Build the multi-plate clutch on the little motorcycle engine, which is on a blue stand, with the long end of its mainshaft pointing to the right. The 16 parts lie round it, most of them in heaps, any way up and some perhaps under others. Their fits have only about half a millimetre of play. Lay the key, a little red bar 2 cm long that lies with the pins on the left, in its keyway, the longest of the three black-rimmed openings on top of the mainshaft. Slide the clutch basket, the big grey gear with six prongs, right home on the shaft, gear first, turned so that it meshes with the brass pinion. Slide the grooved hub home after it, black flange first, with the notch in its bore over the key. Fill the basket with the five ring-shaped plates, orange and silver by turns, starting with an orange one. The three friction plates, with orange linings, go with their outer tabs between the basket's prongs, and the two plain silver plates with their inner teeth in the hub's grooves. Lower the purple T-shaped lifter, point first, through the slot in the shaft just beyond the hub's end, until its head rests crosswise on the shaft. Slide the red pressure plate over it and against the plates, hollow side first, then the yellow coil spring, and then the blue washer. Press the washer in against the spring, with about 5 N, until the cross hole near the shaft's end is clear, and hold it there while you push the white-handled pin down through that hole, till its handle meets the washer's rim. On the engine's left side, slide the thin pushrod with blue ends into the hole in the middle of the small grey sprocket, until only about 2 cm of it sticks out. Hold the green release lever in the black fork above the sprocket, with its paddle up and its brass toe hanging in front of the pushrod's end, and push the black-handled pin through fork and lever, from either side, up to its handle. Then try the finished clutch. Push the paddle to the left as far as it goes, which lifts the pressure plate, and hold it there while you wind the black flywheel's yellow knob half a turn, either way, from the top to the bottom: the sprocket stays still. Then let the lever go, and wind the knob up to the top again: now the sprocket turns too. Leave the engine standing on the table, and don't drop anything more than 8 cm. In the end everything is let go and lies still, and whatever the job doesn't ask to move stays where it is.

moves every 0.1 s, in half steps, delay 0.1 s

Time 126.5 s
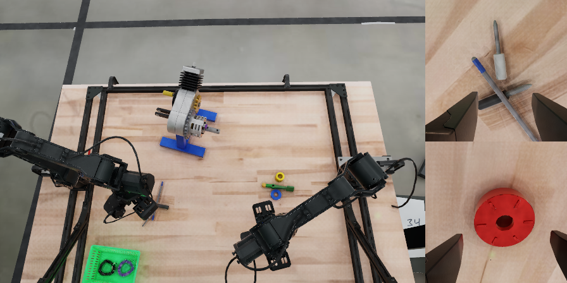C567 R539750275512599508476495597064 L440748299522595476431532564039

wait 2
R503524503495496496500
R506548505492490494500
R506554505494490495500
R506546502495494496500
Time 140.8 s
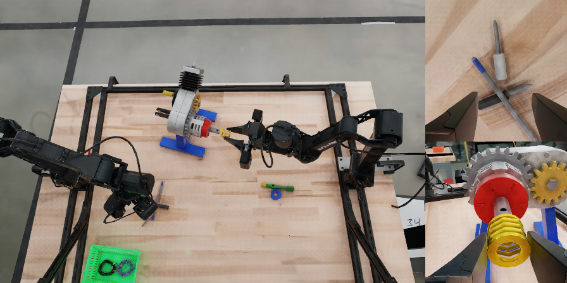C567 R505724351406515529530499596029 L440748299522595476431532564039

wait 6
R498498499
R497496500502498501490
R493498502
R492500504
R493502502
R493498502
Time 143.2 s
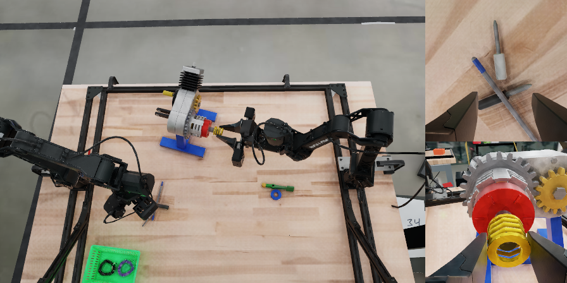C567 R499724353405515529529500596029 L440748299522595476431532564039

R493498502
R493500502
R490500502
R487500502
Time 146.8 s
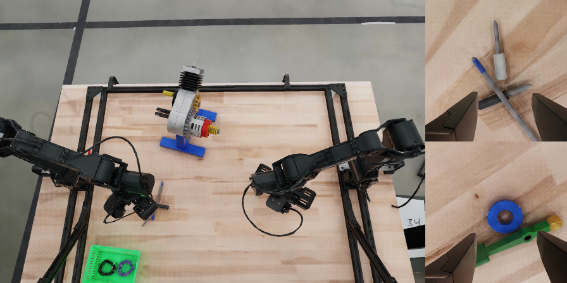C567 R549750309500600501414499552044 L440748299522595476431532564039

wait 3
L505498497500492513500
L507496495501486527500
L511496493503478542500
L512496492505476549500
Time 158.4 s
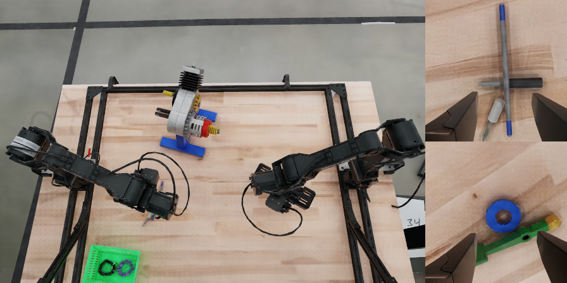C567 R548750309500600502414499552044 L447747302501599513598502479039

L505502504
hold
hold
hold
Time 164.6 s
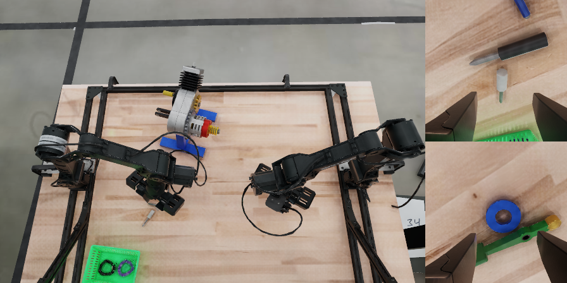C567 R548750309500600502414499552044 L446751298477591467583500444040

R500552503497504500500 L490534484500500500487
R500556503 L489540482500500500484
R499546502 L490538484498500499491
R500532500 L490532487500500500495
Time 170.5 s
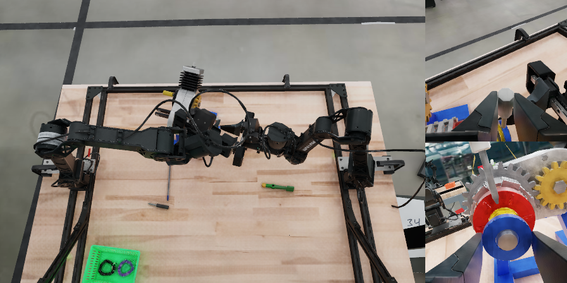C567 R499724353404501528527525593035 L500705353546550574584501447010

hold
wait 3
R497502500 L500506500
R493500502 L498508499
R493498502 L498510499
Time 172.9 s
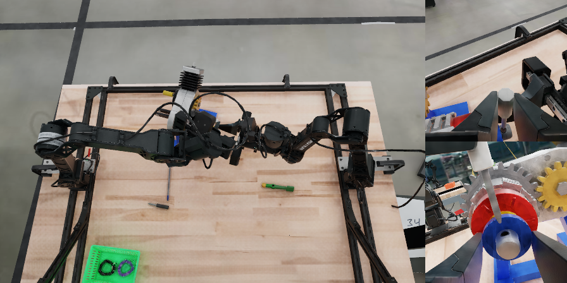C567 R497724353404501528527525593035 L500708353546549574584501446010

L500506500
L500506500
L499508502
L500508500
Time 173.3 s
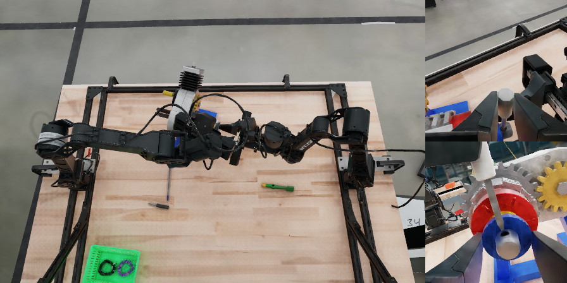C567 R497724353404501528527525593035 L500709353546549574585502447010

L500508500
L500506500
L500506500
L500508500
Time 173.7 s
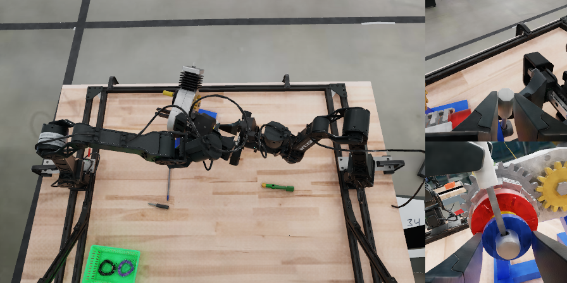C567 R497724353404501528527525593035 L500710353546549574585501447010

L500508500
L501512498
L500512500
L500512500
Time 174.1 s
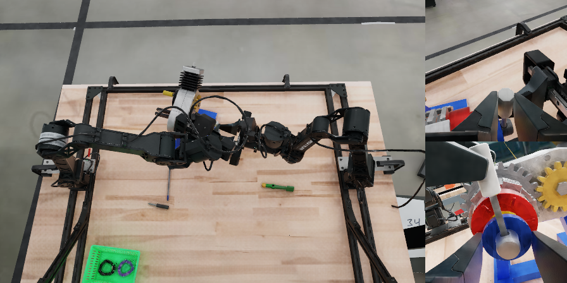C567 R497724353404501528527525593035 L500712353546549574585501447010

L500510500
L500512500
L500510500
L500510500
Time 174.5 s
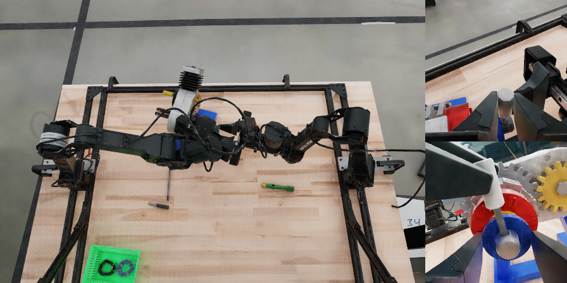C567 R497724353404501528527525593035 L500714353546549574585501447010

L500510500
L500510500
L500508500
L500506500
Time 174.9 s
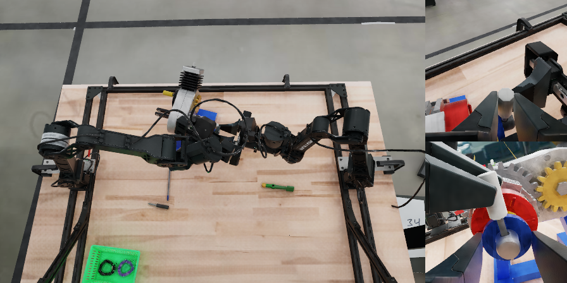C567 R497724353404501528527525593035 L500715353546549574585501447010

L499504502
hold
L500504497
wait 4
L500500500500500500514
L500500500500500500513
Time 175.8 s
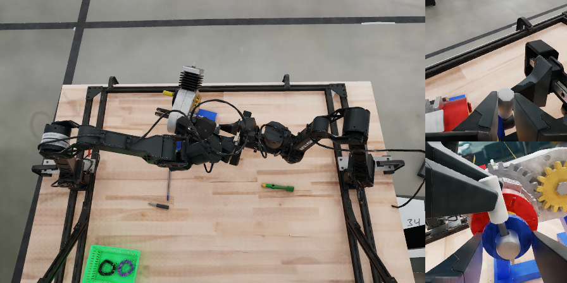C567 R497724353404501528527525593035 L500716353546549574585501447011

L500500500500500500511
hold
hold
hold
R500498500500500500514 L490494484501506508500
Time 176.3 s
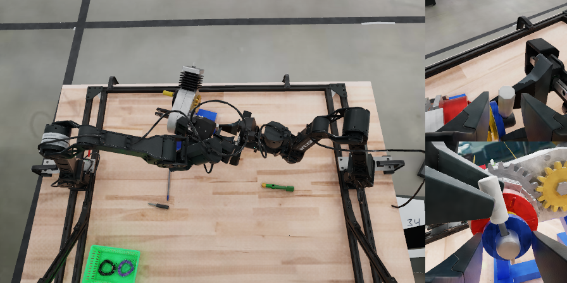C567 R497724353404501528527525593035 L500716353546549574585502447022

R498500499500500500514 L480488465502514520500
R519502490502498491510 L472496453503532542500
R542506481506496484500 L469508450506546560500
R560522467515490458500 L465518449506558570500
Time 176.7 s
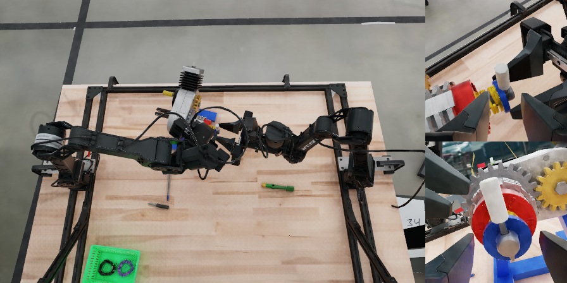C567 R499724353404504527527524593048 L495716346545557568574519435022

R563530454525484437500 L460522448504562572500
R571540447531476424500 L459526452501568567506
R574538444535470422500 L459528452498572564506
R574536447539466423500 L457534455496576560506
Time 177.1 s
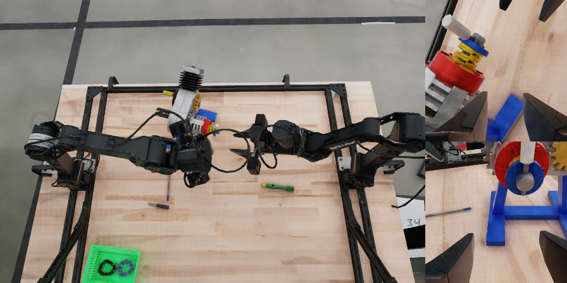C567 R513730343410540518519497598048 L487720336540577550523544413026

R574534447539462426500 L455534457495576556500
R573532452541458430500 L454540461491580550500
R573532452541456430500 L453544463485584548500
R573532452541452433496 L449552467481586541505
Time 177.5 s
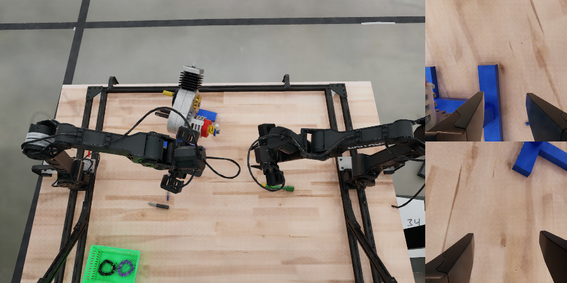C567 R527736333436576512481469593048 L477727328528593526459535416030

R571530453541450433500 L446554470476586535505
R569530456540448434500 L445562475472586526506
R569528456539446436500 L447562476468588520500
R570528457536444436500 L446568483464584511500
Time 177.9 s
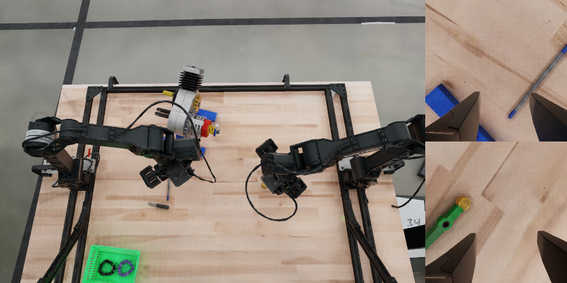C567 R541741323471594520436466569044 L466738323512599495413508452036

R569524456536442436500 L446570486462580505500
R563522459533444439500 L457556492470560501500
R559520461532448443500 L471538497479540497500
R543516474523462457500 L487516497490518497500
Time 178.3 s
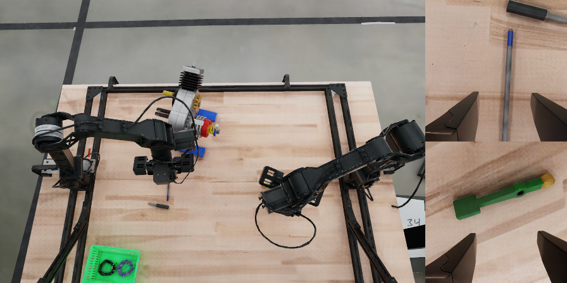C567 R554746314501593537405489531044 L456750321500595468400499498037

R533512483516474469500 L496506499496504499500
R514506493506488487500
R503500497503496497500
hold
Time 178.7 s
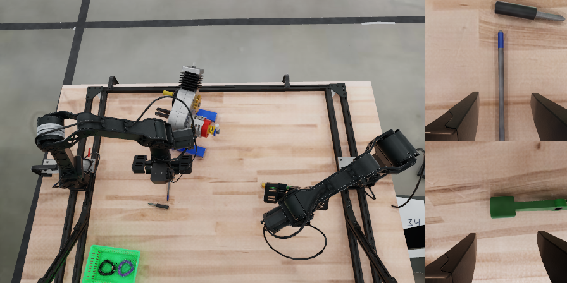C567 R559748311510588546401503515044 L455751321499594465400500502037

hold
hold
hold
R504522514500498500489 L501514496500500500488
R506544526500498500489 L502530494500500500488
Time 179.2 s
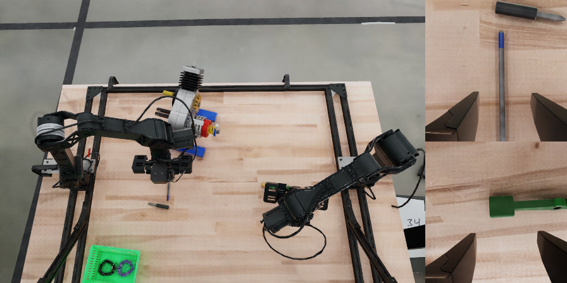C567 R560749312510588546401504515042 L455752321500594465400500502035

R508550528500498497492 L501538490500502500481
R506542524 L501538490500500500488
R504528514 L501536490500500500493
R501516508 L501532490
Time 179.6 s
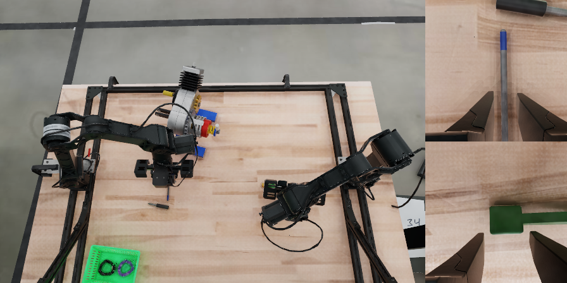C567 R560757316510588546401504514033 L456758319500594465400500502015

R502508504 L499522492
L498512496
L498506499
hold
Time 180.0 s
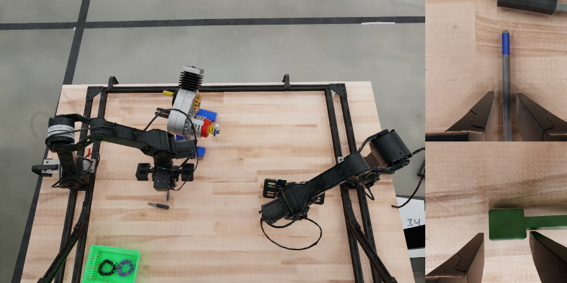C567 R561759317510588546401504514033 L456762318500594465400501503015

R501500498500500500481 L497500500500500500486
R500500500500500500481 L500500500500500500486
R500500500500500500488 L500500500500500500495
R500500500500500500490
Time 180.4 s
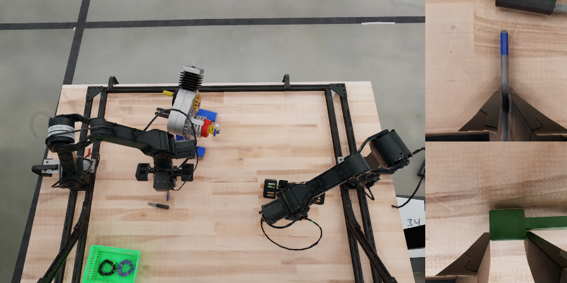C567 R561759317510588546401504514025 L455762317500594465400501503005

R500500500500500500490
R500500500500500500490
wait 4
R501478498493504499490 L496476502501498498496
R501456498486510498490 L495450503503496497496
R500468494462522499490 L476438522517490483496
R499492492440532499490 L456442539529482472496
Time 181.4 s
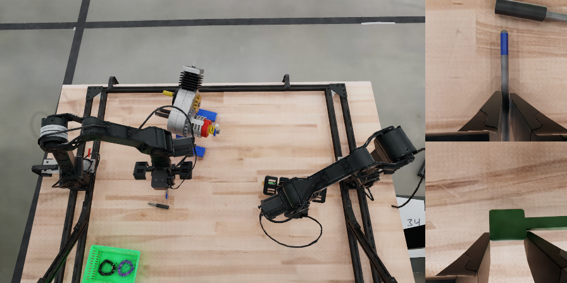C567 R561754317513591539402507519025 L454756318503594466400503501005

R499506489425536508490 L444448563542468457496
R498508487423534516490 L440448577550458448496
R498508487426532529490 L446450585551452443496
R493504489428530539490 L456450589548450441496
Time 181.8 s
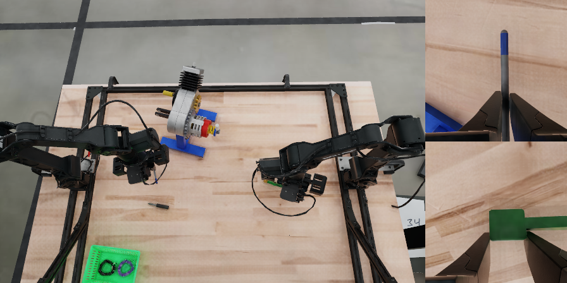C567 R561754315510599487408514537025 L444746331536593499408535485005

R494504492438526545490 L470448590542448441496
R494504492449522548490 L479448593538446440496
R494518495467516535490 L491446594535444438496
R497530497482508521490 L498448595532444435496
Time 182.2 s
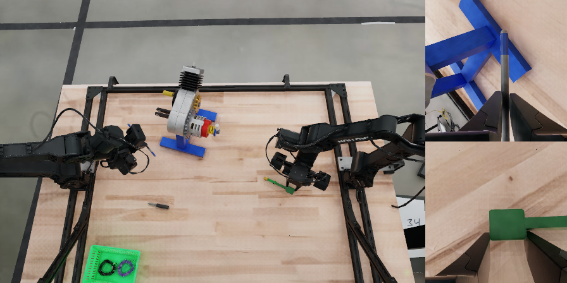C567 R560756314477584450413506549025 L439736349562567542439574472005

R498528499492502509490 L507450590527448437496
R500520500 L514450585524452441496
R497508500 L526466553514468459496
L533480526508482475496
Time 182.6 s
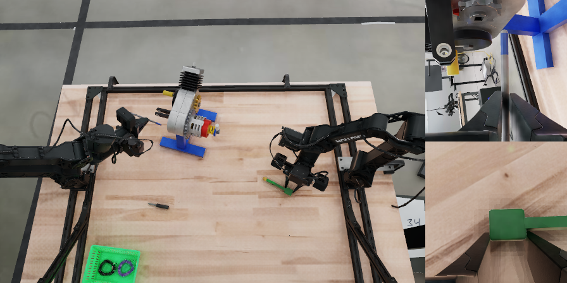C567 R560761314471579446414503551025 L442726366562529573485596475005

L523492507502494491496
L507496501
hold
hold
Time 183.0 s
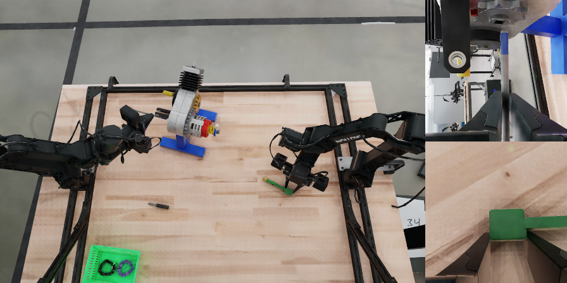C567 R560761314471579446414503551025 L446725368560525576491597476005

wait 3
L502498501
L504496501
L507496501
L510498501
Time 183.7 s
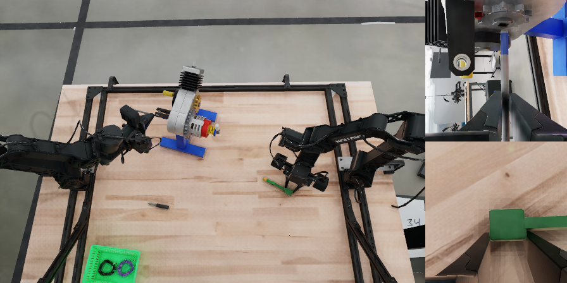C567 R560761314471579446414503551025 L446725368560524576492597476005

L510500498
L507500498
L506498500
L507500498
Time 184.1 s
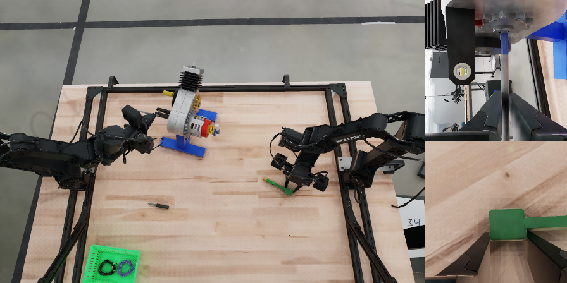C567 R560761314471579446414503551025 L448725368560524576492597476005

L508500496
L510500498
L510502498
L510502498
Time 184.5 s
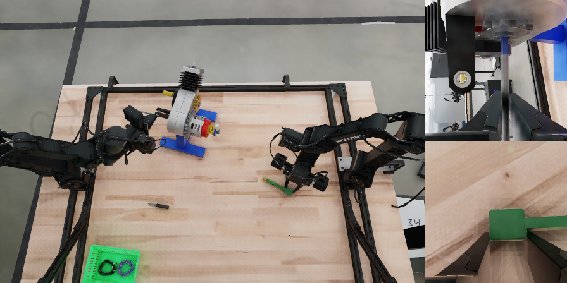C567 R560761314471579446414503551025 L449725368559524577492597476005

L510500498
L510500498
L510500498
L507500498
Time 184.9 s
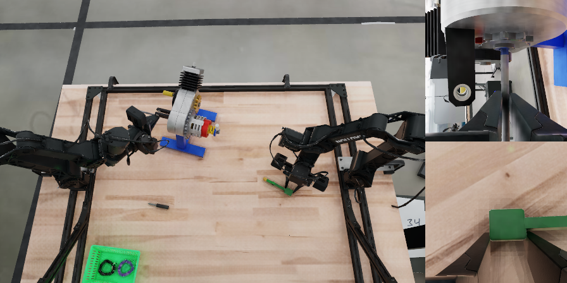C567 R560761314471579446414503551025 L451725367560524576491597476005

L508500496
L510500498
L513498498
L510498498
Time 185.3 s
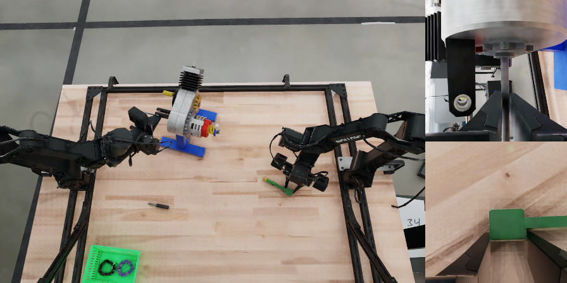C567 R560761313471579446414503551025 L453725367560524577491597476005

L508500496
L510502498
L510500498
L508498499
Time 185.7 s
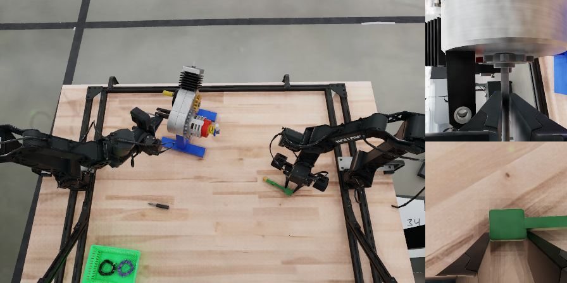C567 R560761313471579446414503551025 L454725366560524577491597476005

L507500498
L510500498
L507500498
L504500498
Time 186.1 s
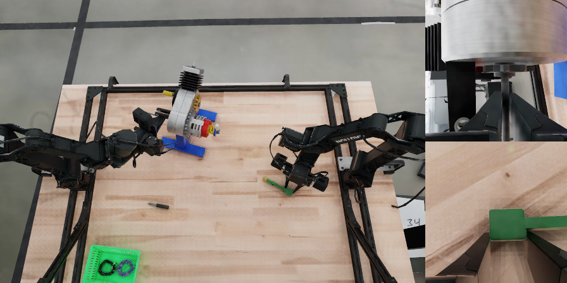C567 R560761313471579446414503551025 L456725366560524576491597476005

hold
hold
L500500500500500500514
L500500500500500500507
L500502500500500500505
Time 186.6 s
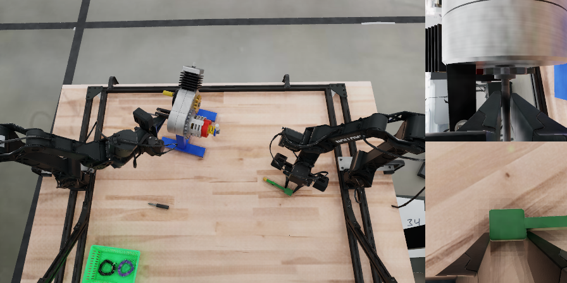C567 R560761313471579446414503551025 L456725366560524576491597476010

hold
hold
hold
hold
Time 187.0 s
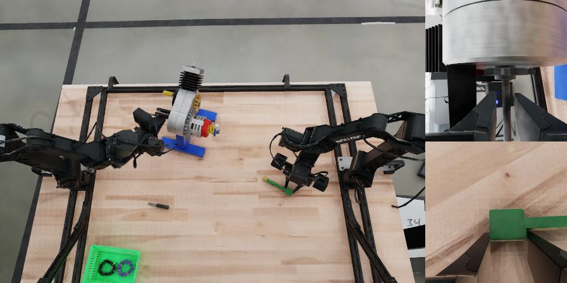C567 R560761314471579446414503551025 L456725366560524576492597476013

L481498494
L464498490
L441504505500500503509
L425506523499498502509
L430508530500500500511
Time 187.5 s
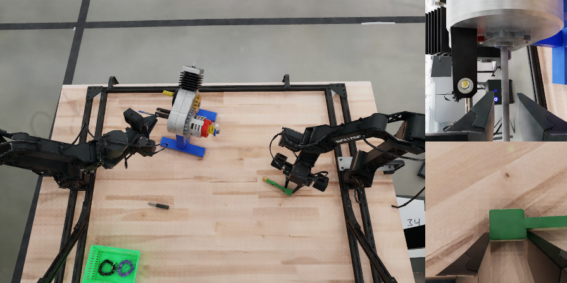C567 R560761314470579446414503551025 L447724366559524577492597476018

L443508530500500500506
L461506530
L475506529
L490504518
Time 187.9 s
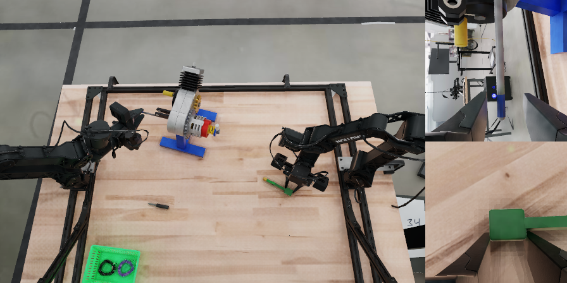C567 R560761314470579446414503551025 L437726372559525577492596475026

L498500506
L501500498502502501480
L500500500502500501480
L501500498500500500489
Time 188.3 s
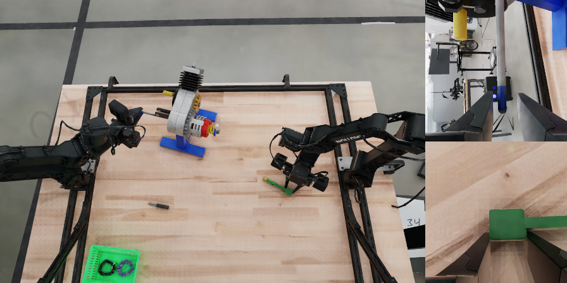C567 R560761314470579446414503551025 L436726374559525577492597475011

hold
hold
hold
L528498492500500500506
L555494484
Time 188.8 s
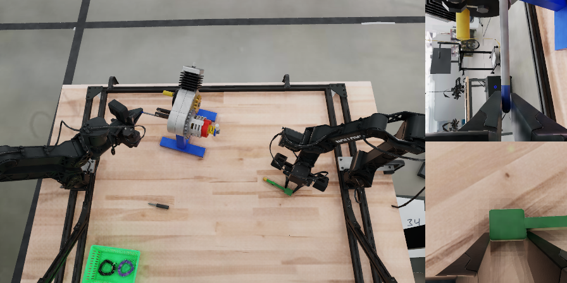C567 R560761314470579446414503551025 L437726374559524577492597476006

L569488480
L572494477
L565496482
L565494482500502497500
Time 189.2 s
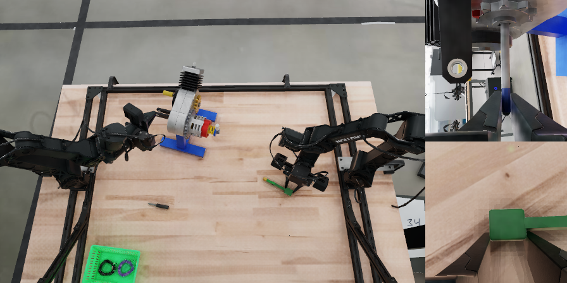C567 R560761314470579446414503551025 L449725370558524577491597476006

L546496486
L528496492
L512498495
L506498500
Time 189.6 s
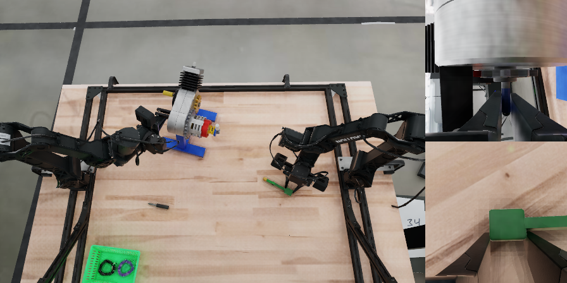C567 R560761314470579446414503551025 L457725368559524577491597476006

hold
hold
hold
hold
L501496498500500500514
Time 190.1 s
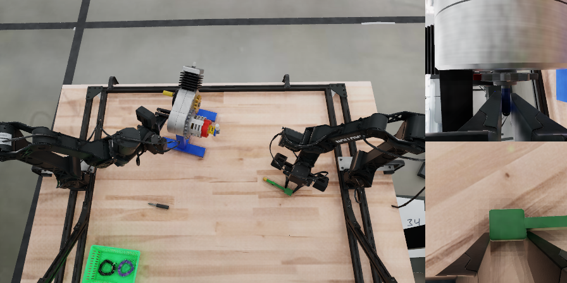C567 R560761314470579446414503551025 L458726368559524577492597476006

L500498500500500500510
L500498500500500500506
hold
hold
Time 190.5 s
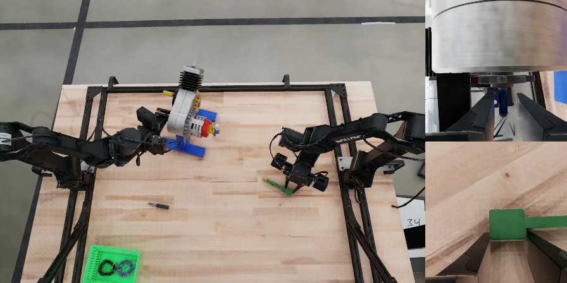C567 R560761314470579446414503551025 L458726367559525576491597476015

hold
R500500500500500500514 L488502480493502502500
R500500500500500500510 L477502459489506504500
R501478498509492502507 L475524424466516516506
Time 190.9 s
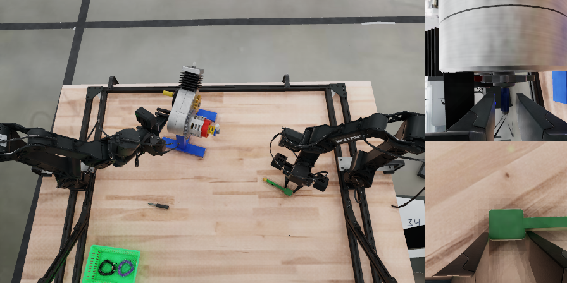C567 R560761314470579446414503551030 L457725365560527575490596473015

R503458497516482503500 L477548397443524527506
R504464495533458504500 L480560378427520540509
R505482494549440507500 L485560372424512546506
R504488493555428513500 L492556373431496554508
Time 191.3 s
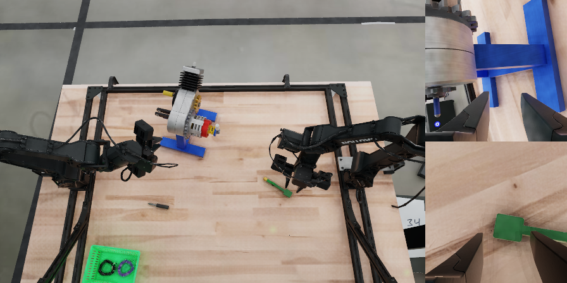C567 R560755313478586454406493533034 L452733344558564550468574442024

R505488494555426513500 L495558373434486562505
R505488494554426514500 L503554376445472568508
R505488494554426514500 L504550380453466573506
R505488494554426514505 L511544388469460571507
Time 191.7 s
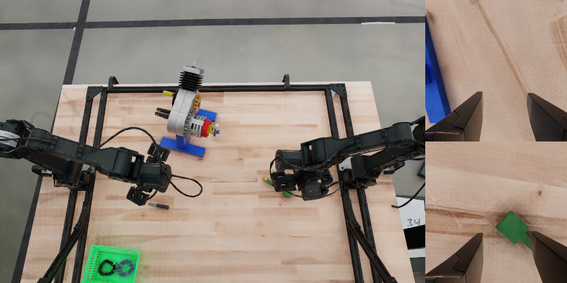C567 R562753311487597481404482476034 L452743319517596520457526414033

R504486495552424516505 L513540401482458571500
R503488497550428516500 L511530425492468556500
R503488497550432516500 L510518448497476537500
R503490497538450511500 L504510477500488518500
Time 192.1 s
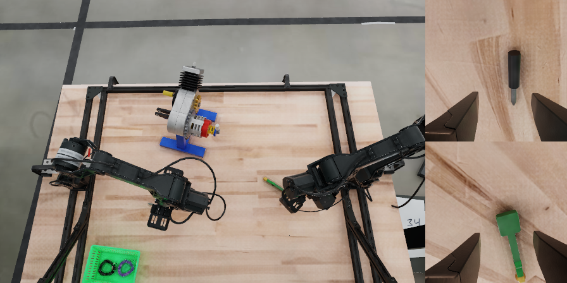C567 R562750310479598506432490427038 L454750301472596508475501403038

R503494497525466508500 L498504493500496506500
R503498500512484505500 L496502502
R502500501504494501500 L496502499
hold
